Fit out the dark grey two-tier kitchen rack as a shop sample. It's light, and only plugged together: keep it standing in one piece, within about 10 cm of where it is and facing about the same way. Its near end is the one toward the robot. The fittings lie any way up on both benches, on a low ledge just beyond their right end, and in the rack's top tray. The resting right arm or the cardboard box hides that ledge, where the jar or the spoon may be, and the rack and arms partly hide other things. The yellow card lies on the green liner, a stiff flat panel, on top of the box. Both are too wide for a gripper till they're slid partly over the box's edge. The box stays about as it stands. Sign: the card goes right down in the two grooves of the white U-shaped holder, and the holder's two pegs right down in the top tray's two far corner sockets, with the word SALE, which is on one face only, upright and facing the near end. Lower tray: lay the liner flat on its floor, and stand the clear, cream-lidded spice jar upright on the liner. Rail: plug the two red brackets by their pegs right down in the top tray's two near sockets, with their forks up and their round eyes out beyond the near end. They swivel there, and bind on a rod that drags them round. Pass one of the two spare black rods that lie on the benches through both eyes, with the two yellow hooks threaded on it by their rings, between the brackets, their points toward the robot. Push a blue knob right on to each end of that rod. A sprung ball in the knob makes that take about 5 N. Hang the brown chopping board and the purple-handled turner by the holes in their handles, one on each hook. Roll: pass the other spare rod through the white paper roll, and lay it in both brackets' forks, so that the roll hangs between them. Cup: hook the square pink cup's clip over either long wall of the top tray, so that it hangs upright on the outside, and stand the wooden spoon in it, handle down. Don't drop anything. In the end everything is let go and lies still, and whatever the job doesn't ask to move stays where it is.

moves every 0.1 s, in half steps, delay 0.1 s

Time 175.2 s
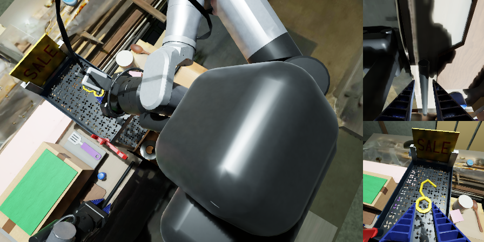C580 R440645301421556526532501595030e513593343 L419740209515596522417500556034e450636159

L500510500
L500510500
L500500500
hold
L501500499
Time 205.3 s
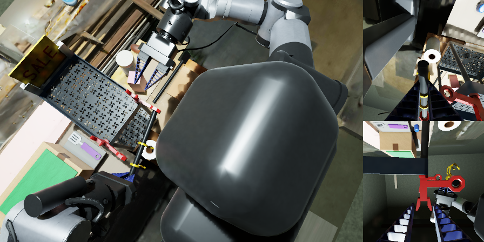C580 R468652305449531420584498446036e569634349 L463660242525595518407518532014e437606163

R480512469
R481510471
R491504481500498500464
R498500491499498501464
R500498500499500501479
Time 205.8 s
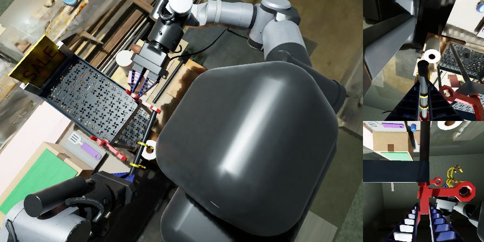C580 R464655299452532418585497448019e563637348 L463660242525595518407518532014e437606163

R500500500500500500485
R500500500500500500485
R500500500500500500485
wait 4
R500500500500492500490
R501500499499486501490
R499500499497484500490
R500500500497482500490
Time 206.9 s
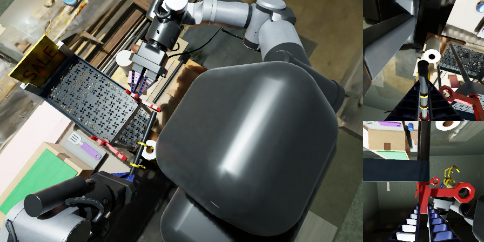C580 R464654299457531415589497454016e559637349 L463660242524595518407518532014e437606163

R500500500497484500490
R499500499497486500490
R499500499500492500490
hold
hold
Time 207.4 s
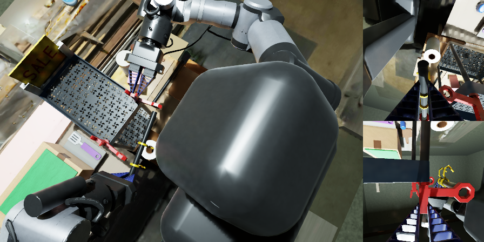C580 R464654299466530411593497464016e551637349 L463660242524595518407518532014e437606163

hold
L501500504
L502500509501500499490
L501502510504498499490
L502502511
L503502506
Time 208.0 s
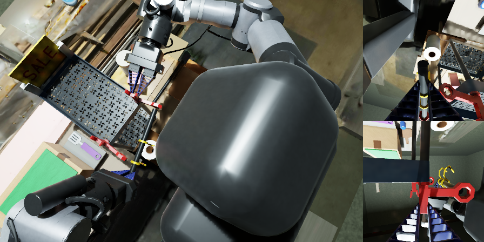C580 R464654299467530411593497464016e551637349 L464661244525595520407518532014e437607164

L503500506
L503500506
L501500507
L500500506
L500500506
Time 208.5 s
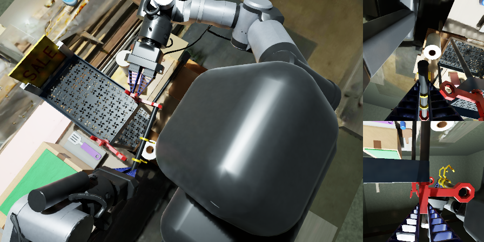C580 R464654299467530411593497464016e551637349 L465661246525595520407518532014e436608166

L501500507
L504500510
L501500507
L500500506
L501500507
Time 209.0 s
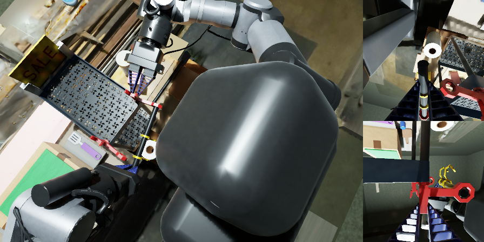C580 R464654299467530411593497464016e551637349 L465660248525595520407518532014e435609169

L501500507
L501500507
L502500509
L500500506
L500502506
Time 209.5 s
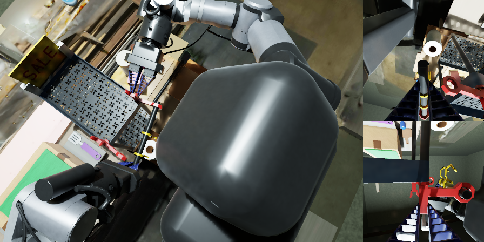C580 R464654299467530411593497464016e551637349 L466660250525595520407518532014e434609171

L501502510
L501500507
hold
hold
hold
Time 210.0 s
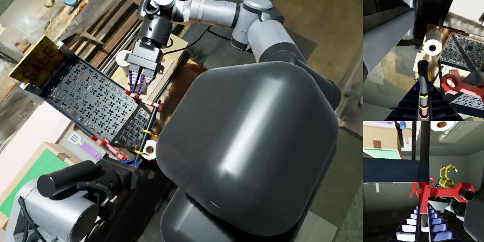C580 R464654299467530411593497464016e551637349 L466661251525595520407518532014e433610174

hold
L505500514
L509500530
L514498544
L516498547
L516500550
L518500549
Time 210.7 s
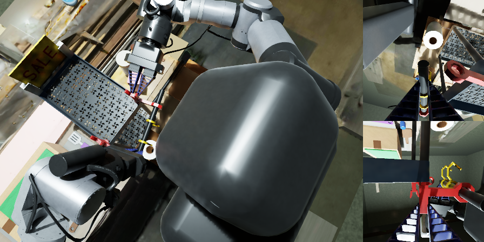C580 R464654299467530411593497464016e551637349 L470660260525595520407518532014e431612184

L513498537
L509498527
L505500514
L501500504
hold
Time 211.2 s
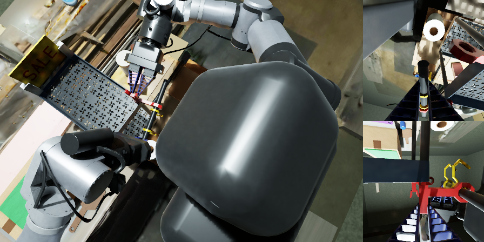C580 R464654299467530411593497464016e551637349 L472660268525595520407518532014e430613193

hold
R500500500500506500490 L490502501501508499490
R500500500500512500490 L483504502503516497490
R499500501500516500490 L479504501503518497490
R499500501503516500490 L476504500503520497490
R500500503503516500490 L474504502503520497490
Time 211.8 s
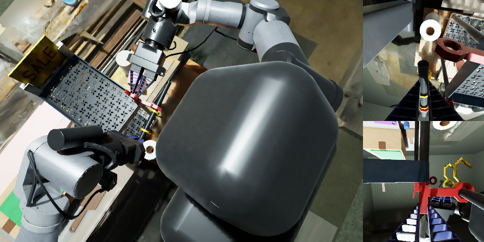C580 R464654299459530414590496456016e556637349 L469661268528594519412518544014e430614193

R500500503503516500490 L476504503503518497490e499492499
R501500501501514499490 L483502502501514499490e499488499
R501500501503510500490 L483502499501512501490
L492500500501506499490
hold
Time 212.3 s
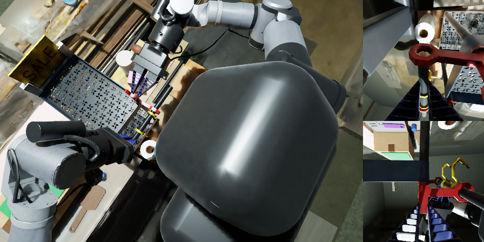C580 R464654299450532419585497447016e564636348 L464662268532593516419517556014e430613192

hold
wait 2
L496500498
L492500494499502501490
L490498493
L492498491
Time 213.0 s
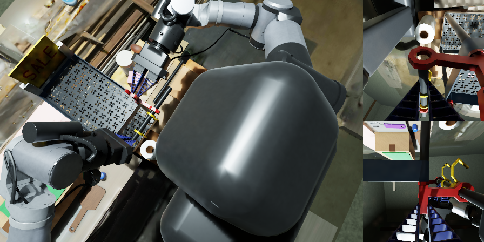C580 R464654299450532420584497446016e564636348 L463662267532593516420518557014e430613192

L493500493
L495500491e498482486
L495500491e499480484
L492500491
L493500490
